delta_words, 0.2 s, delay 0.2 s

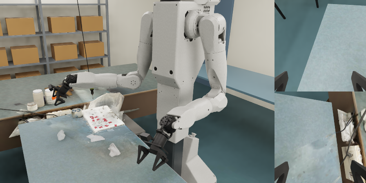R -601 664 1635, -67 74 4, -36 -38 85, 89. L 40 654 872, -50 61 -62, -68 17 71, 90. Base. Head -55 55. Camera 882, 0 34 94, 100 0 0

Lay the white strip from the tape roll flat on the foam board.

R right 26 down 56 away 122 cw 11 tipright 12 L close 1 B500500500
